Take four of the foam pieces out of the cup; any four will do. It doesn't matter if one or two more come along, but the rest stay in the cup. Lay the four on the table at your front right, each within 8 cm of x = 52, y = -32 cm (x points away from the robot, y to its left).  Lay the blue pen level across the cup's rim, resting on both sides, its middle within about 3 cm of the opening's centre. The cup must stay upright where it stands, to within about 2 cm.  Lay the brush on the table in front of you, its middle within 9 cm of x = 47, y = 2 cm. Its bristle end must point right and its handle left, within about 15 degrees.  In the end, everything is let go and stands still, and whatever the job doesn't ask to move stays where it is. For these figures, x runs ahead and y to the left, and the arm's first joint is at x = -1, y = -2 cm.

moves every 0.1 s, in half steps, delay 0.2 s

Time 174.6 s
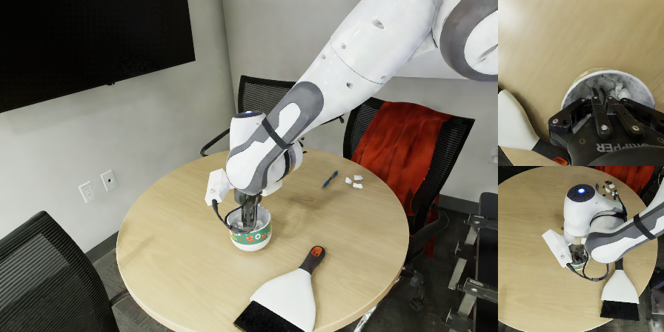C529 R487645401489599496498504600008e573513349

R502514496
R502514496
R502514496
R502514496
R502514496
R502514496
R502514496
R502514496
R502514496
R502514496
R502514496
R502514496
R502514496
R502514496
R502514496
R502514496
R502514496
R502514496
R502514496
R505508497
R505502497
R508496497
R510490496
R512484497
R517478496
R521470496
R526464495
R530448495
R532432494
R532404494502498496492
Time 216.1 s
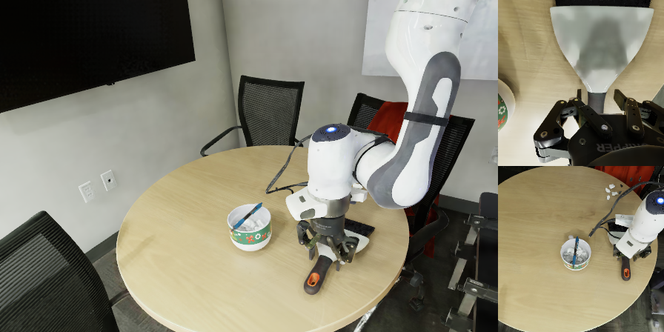C529 R535648374500600500582500443064e599489370

R522366493500498500520
R527338497503496501511
R531330499
R535330499503494501500
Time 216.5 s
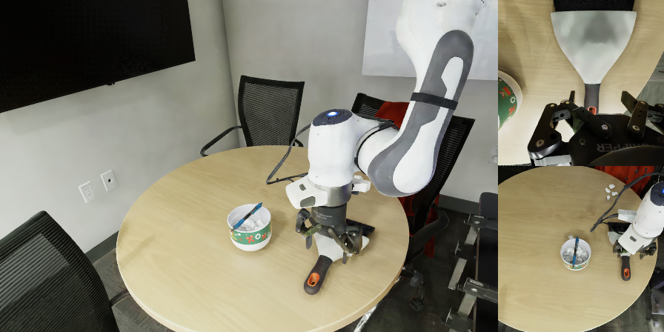C529 R535637372500600498581499441086e605482367

R531380499503494501500
R522428505504494500500
R513470506503496501500
R502492503
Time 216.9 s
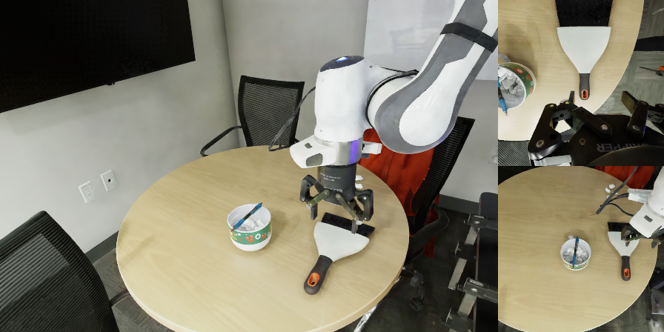C529 R539615372501600499581499441087e618468357

R494498506
R488498508500496504500
R485496507
R486496504
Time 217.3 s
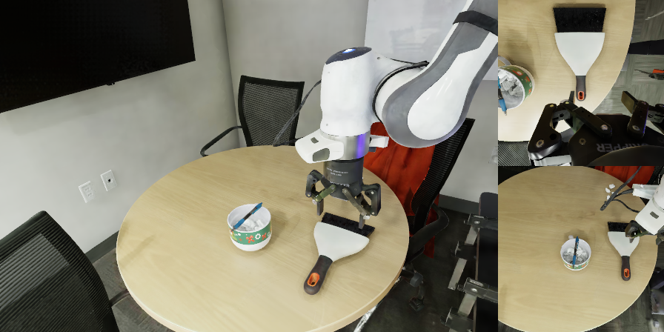C529 R541613371502600500581498441087e620465354

R485496502
R485498502
R489498502
R494500502
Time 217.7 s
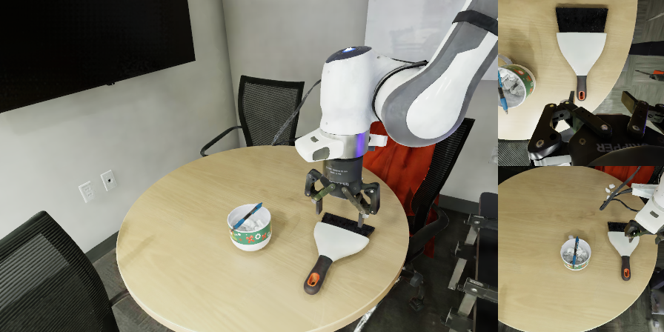C529 R541613372501600500582499442087e621465354

hold
hold
hold
hold
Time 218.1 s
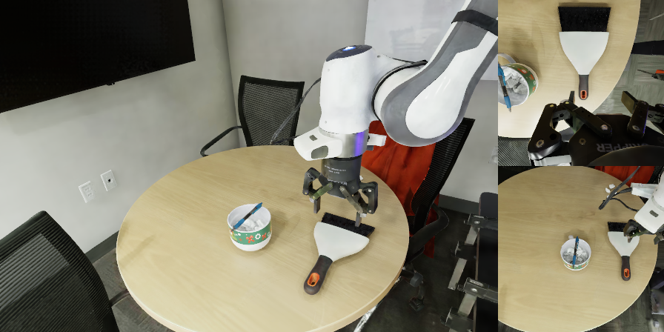C529 R540613372500600500582500442087e621465354

hold
hold
hold
hold
